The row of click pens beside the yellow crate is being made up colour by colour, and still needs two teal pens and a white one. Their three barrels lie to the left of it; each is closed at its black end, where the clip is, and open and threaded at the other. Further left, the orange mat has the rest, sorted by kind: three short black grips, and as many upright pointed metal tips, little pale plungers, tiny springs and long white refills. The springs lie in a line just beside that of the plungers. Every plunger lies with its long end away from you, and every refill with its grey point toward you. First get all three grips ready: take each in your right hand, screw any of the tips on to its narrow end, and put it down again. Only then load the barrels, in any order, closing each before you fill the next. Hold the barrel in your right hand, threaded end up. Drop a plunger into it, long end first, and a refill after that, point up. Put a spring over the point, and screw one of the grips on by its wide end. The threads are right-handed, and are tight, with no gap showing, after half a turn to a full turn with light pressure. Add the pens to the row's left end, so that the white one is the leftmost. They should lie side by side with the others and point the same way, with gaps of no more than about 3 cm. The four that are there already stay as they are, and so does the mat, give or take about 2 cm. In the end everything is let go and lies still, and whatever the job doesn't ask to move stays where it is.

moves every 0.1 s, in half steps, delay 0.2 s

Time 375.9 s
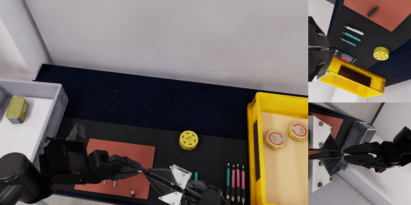C557 R495703320412511547533443575012e576643231 L490700320575564517562423515009e398647245

R498496500 L498498498553548514491
R498494500 L500496498555548514491
R500496500 L500496498555548514491
L500496496555548514492
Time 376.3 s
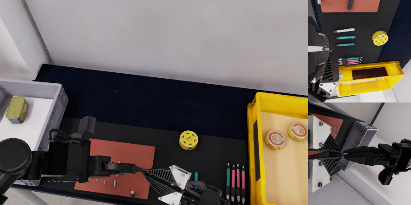C557 R494703320412511547533443575012e575643231 L490700320575564517565434463009e394642250

L500496496555546514491
L500498498555546514491
L500498498555548514491
L498500498555548514491
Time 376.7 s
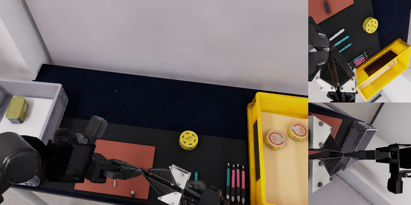C557 R494702320412511546533443575012e575643231 L490699320575564517553458426009e389637252

L498500498555548512491e480482496
L498500498555546512491e483486493
L498502498555546512492
R500504500 L498502496555546514491
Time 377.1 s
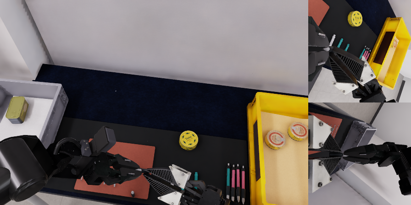C557 R494702320412510547533443575012e575643231 L490699320575564517519503402009e384633252

R500504500 L496502498553546514491
R500504500 L496502498553546512491
R502504500 L498502498553546512491
R502504500 L498502498553546512492
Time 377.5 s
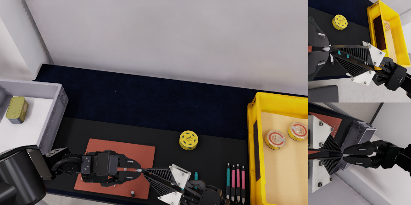C557 R494702320412510546533443575012e575643231 L490699320575564517488538408009e383630253

R502504502 L500502500555546512491
L502504502555546512492
L504506502553546512492
L506504503553546512491
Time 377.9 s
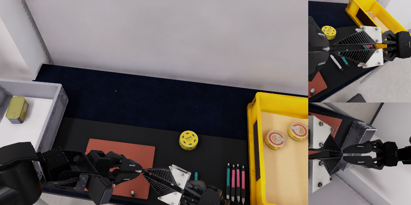C557 R494702320412511546533443575012e575643231 L490700320575564518457567440009e383628255

L504502502553548512492
R498494500 L502498500553548512491
R498496500 L500496500553546512492
R498496500 L500496500553546512492
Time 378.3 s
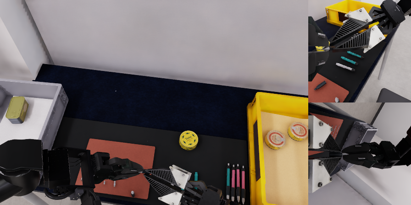C557 R495703320412511547533443575012e575643231 L491700320575564517437577489009e384626259

R498496500 L500496500553546512492
R498496500 L498496500553546512492
R498496498 L500496498555548512492
L500496498555548512492
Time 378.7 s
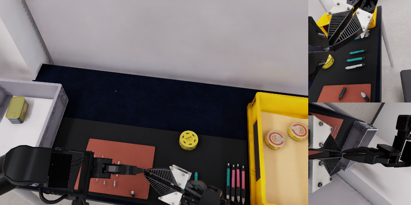C557 R495703320412511547533443575012e575643231 L491700320575564517437562547009e384623262

L500496498553546512492
L498498496553546512492
L498498496553546512492e491498493
L498498496553546512492e491498493
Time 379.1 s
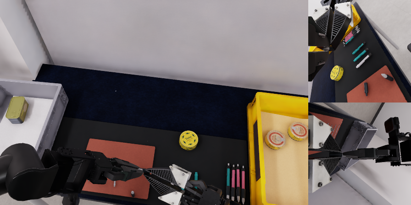C557 R494702320412511547533443575012e575643231 L491700320575564517453534581009e383621262

L498498496553546512492
L498498496553546512492
L498498496553546512492
L498500496553546512492
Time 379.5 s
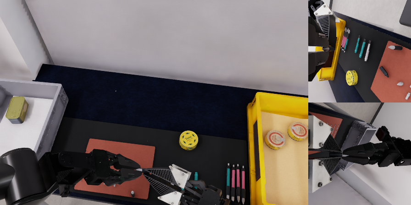C557 R494702320412511547533443575012e576643231 L491699320575564517488488599009e382620262

R502504500 L498500498553546512492
R502504500 L500500500500500500492
R502504502 L500500500500500500491
R502504502 L500500502514510503491
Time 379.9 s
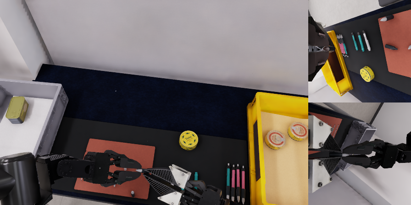C557 R494702320412510546533443575012e576643231 L490699320575564516505470595009e382619262

L498500500506506502492
hold
hold
R500502502500500498515
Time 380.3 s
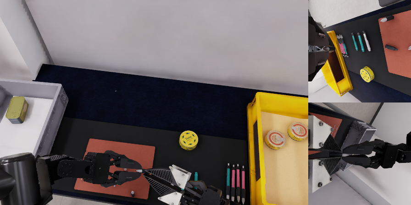C557 R494702320412511546533443575012e575643231 L491700320575564517510464593009e382619262

R502502502500500498515
R504500500500500500514
R508502501500500500508
R516498497 L498496500482484495491
R523492492 L494494498463470491491
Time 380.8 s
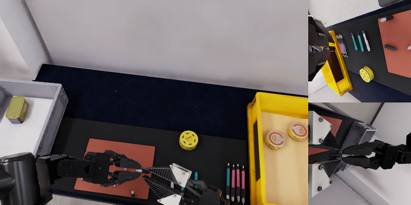C557 R495702319412511546532443576025e577643230 L490699320575564517508467594009e381619262

R541508491489504493500 L488494499443450487492
R550526492481508486500 L484494499426436484491
R546536496472510480500 L486498497420430484492
R541550505466512473500 L484502501422430484491
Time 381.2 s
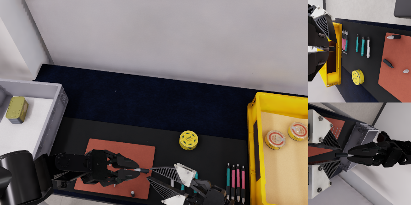C557 R499704319414518547532446578026e583641226 L489698319576563516475505597009e381619261

R526554518457514467500 L484514503425428486492
R516560529451516464500 L482526505425424488492
R507558540449516462500 L486534501427422488491
R500552550451516462500 L484540501429420488492
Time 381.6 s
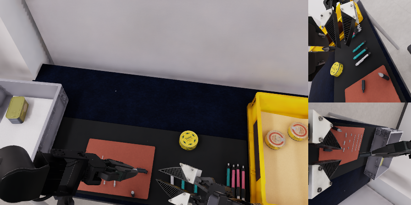C557 R507721323430557543531470590026e592635225 L486700320573565521433560544009e381623258

R490538555457514467500 L486540501431418486491
R478524554464512473500 L484540499430418484491
R481514544476508482500 L488540495432418479491
R479502536487504489500 L490538495436418477491
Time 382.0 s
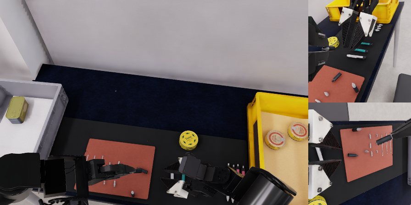C557 R510733328450582528536490593026e587633236 L483706321566570528435572476009e381628253

R490500519494502495500 L491538493438416475491
R495498510 L493534493440414473492
R498498504 L493534491441414471492e532558445
L492532495443414469492e543564442
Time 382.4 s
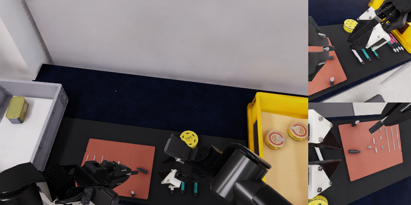C557 R507733332454585524537494593026e579632245 L481714321559572536490550414009e385638243

L490532497445412464492
L488530501447410464492
L486532499449410462492
L484530501451410460492
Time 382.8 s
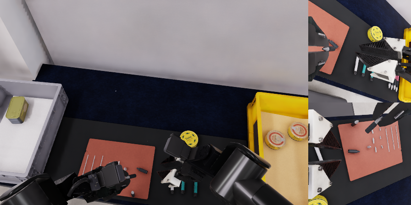C557 R507733333454586524537494593026e578632245 L480720321553574542548514413009e396649233

L480536502451408462492
L480538504453408464491
L488536505448408480491
L493538507441410495492
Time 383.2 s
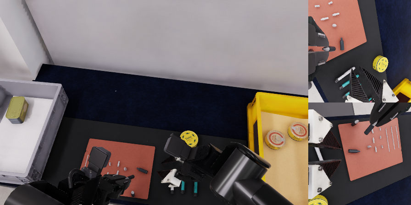C557 R507733333454586524537494593026e578632246 L477727322541578548591470472009e420660223

L513524517438416505491
L499538518423408520492e525480630
L513544509414406523491e529466656
L514550497406406526492e536446676
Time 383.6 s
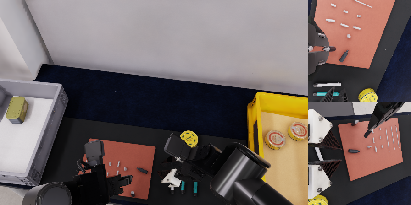C557 R507733333454586524537494593026e578632246 L478730326522589540593468518009e436660230

L505554484422430522492e534444650
L495546486449458518491e527450606
L492532495481486510491
L496520496496498504491
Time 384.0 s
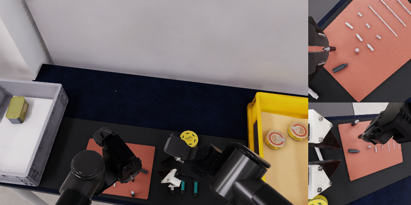C557 R507733333454586524537494593026e578632246 L481738326501600502575498566009e440654250

L500510498
L502504498e491498507
Le491498507
L496502502
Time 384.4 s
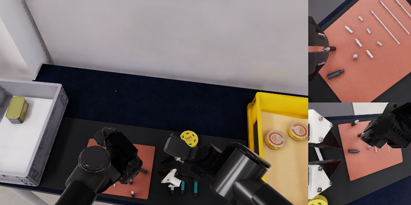C557 R507733333454586524537494593026e578632246 L481741325500600500574500567009e441652255

L496502502
hold
hold
hold
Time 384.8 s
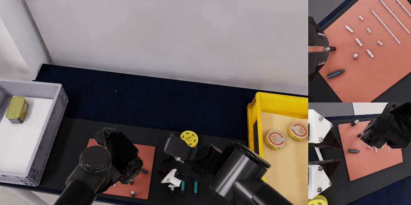C557 R507733333454586524537494593026e578632246 L481741326499600501574500567009e440652256

L500504498498498498491
L500504498
L500504498
L500504498e491498507
L500504498e491498507
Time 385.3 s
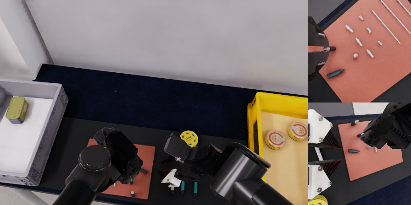C557 R507733333454586524537494593026e578632246 L481741326500600500574500568009e440651256

L500504498
L500504498
L500504498
L500504498
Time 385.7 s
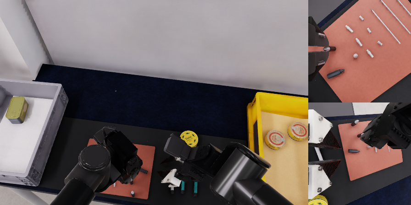C557 R507733333454586524537494593026e578632246 L481741326500600500574500568010e439651257

L500504498
L500504498
L500504498
L500504498500500500517
L500502498500500500518
L500502498498500500515
L500500498498500500507e481494512
R482504505498500502500 L502484500e473496510
R463506509 L496470504
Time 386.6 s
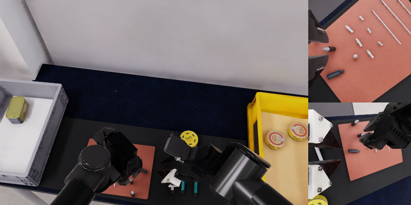C557 R507733333454586524537494593026e577632246 L481741325502600498573500568025e438651257

R437514515494500502500 L494468523504500496500
R421520518492500505500 L481476542503500494500
R427522518494500504500 L472494552504498496500e478468544
R441524515 L475506556503498494500e486462551
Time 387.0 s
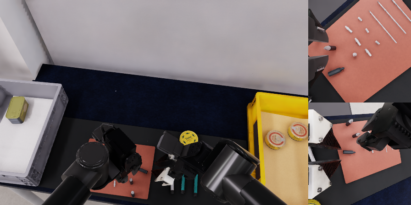C557 R498736335453586521538498592026e569632250 L478736329501600501574499567025e435649260

R467522509 L473526538
R480516504 L482532524
R492508503 L493528507
R498504502 L496518502
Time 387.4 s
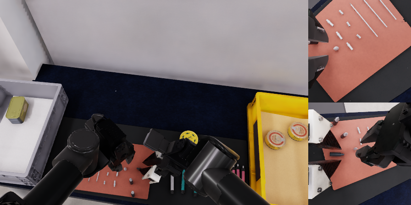C557 R490741337452585520538500593026e559633253 L474741338504600503574495567025e434644267

L500508500
hold
hold
hold
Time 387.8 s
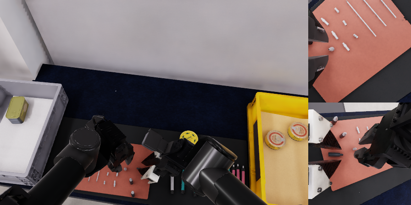C557 R490741337452585520538500593026e558633254 L474743338504600503574495567025e436642269

R502508500498500498493 L502506500500500498491
R502516500498502498493 L500516500502498498491
R498522500500502500494 L500524498500498500493
R498526498 L502526498
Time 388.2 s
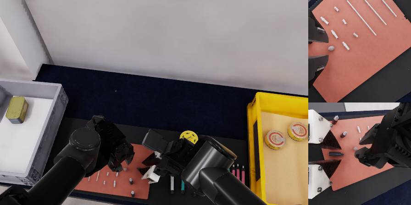C557 R490743337453586520538500592022e556633254 L474745339505600504573494568019e438641270

R500528494 L500520498
R500524494 L496516500
R498516496 L498512500
R498512496 L498508500
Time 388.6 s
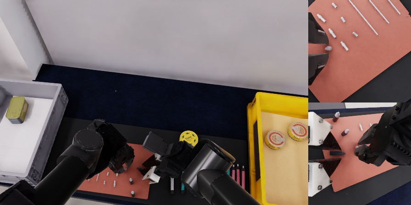C557 R491746338452586520539500592020e553633254 L474748338505600503573494568018e441639272

R498506496 L498504500e496498502
R498502496 Le490504499
L490500505e490506497
R502502498 L492498505e490508495
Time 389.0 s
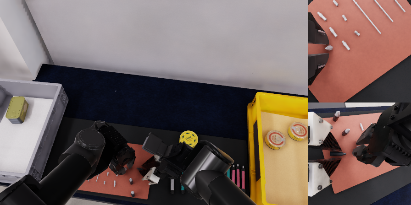C557 R490748337452585520539500592020e551633254 L475750338505600503573495568018e443637273

R504504498 L496498502e490508495
R502502498
hold
hold
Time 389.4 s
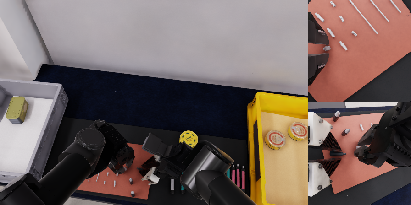C557 R490748337452586520539500592020e551633254 L474749338504600503573495568018e442637273

hold
hold
hold
hold
R500500500498500500480 L500500500502500500490
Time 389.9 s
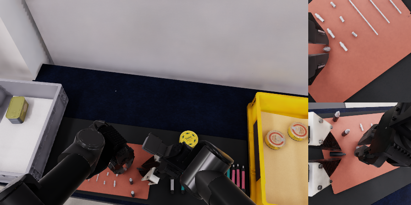C557 R490748337452586520539500592020e551633254 L474749338504600503573495568018e442638273

R500500500498500500480 L500500500502500500490
R500498502500500500486 L500502500500502500492e502498502
R498500500500500500489 Le506494505
R500502500500500500489
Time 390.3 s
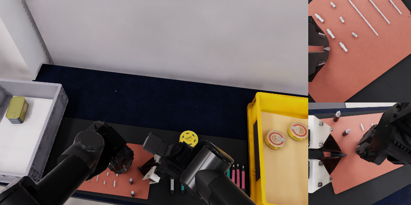C557 R490748337452586520539500592012e550632255 L474749338504600503573495568010e441638273

R502502500500500500489
hold
hold
R504484498 L500480498
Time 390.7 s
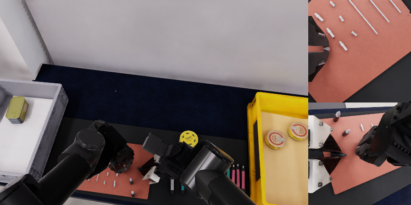C557 R490748337452586520539501592012e552633254 L474749339504600504574494567010e440638272

R508470495 L500460500
R517444487519496512490 L509424487502494480500
R526426476536492523490 L518394472503488462500
R544428452542488529490 L509376457502482448500e370550402
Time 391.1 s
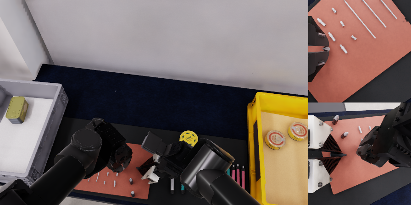C557 R488737337446580526536493593012e564635247 L474739336511599503571490570010e427644265

R554438443547486530490 L516368455503480442500
R547436442551484534490 L512368451503478442500
R547438440551484534490 L510368447503478440500
R542444444549486532490 L512384451501480444500
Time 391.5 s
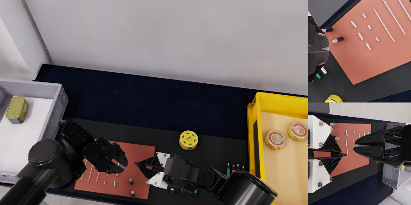C557 R491720331427554542530470591012e582638233 L477716328545589507553467578010e410651249

R532448453545488530490 L515400457502480450500
R518472470526494518490 L512444477502488472500
R501474484521494516490 L515472487501494484500
R493452485528492520490 L531472489501494482500e504506480
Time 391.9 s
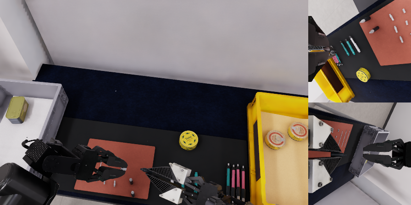C557 R497708321414522547531449580012e581642228 L480697319571569515529453583010e402654232

R490472497517496511490e443510539 L531486491499496486500
R481484512504500504490e481502512 L524504496
R487488509 L514506501
R496496500 L506500503
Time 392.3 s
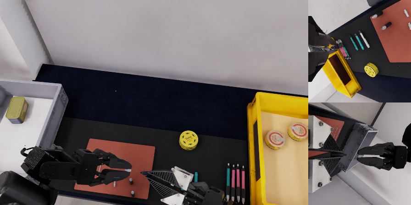C557 R494703320412511546532443576012e575643231 L484695318575564516524451584010e402654229

R504504500 L502498504
L504498504
L504498502
hold
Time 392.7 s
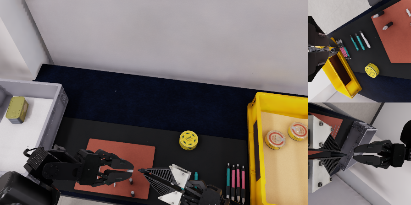C557 R495703320412511546532443576012e575643231 L485695318575564516524451584010e403655230

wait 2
L504502504502500500490
L508506503502500500490
L512510503500500500491
L514510503
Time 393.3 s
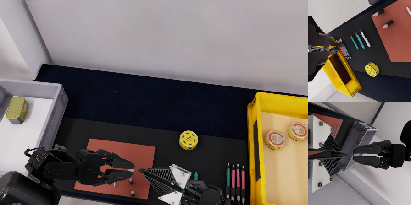C557 R495703320412511546532443576012e575643231 L486696319575564516524450584009e404655230

L510506501
L504504500
L502504500
hold
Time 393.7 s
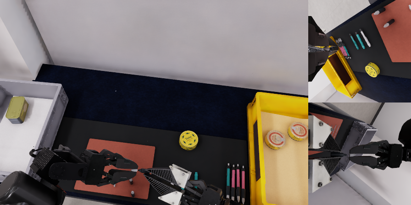C557 R494703320412511546532443576012e575643231 L488697319575564516524451584009e405655231

hold
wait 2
L504502502
L506504503
L508504501
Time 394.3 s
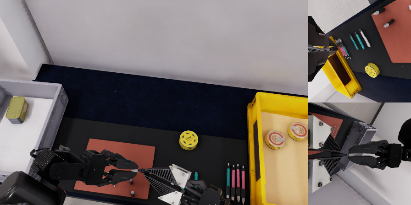C557 R494703320412511546532443576012e575643231 L488697319575564516524451584009e405656231

L506504502
L506504500
L504504500
L504504500
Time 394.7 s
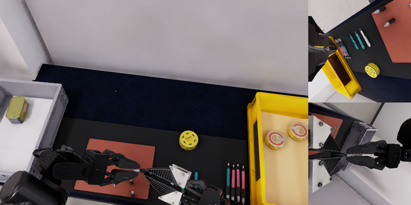C557 R494703320412511546532443576012e575643231 L489698320575564516524451584009e406656231

L504504502
L506504502
L506504500
L506504500
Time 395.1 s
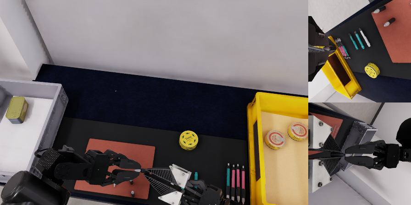C557 R495703320412511546532443576012e575643231 L490699320575564516524451584009e406656232

L504504500
L504502500
hold
L500500500
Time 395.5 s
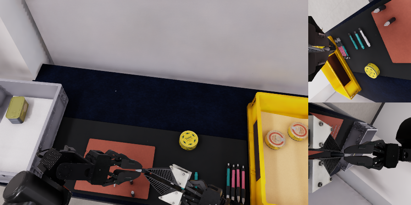C557 R495703320412512546532443576012e575643231 L491699320575564516524451584009e406656232

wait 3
L500500500514512503491
L500500500529524506491
L498500500543536511491
L498500500551544512491
L498500498553548514491
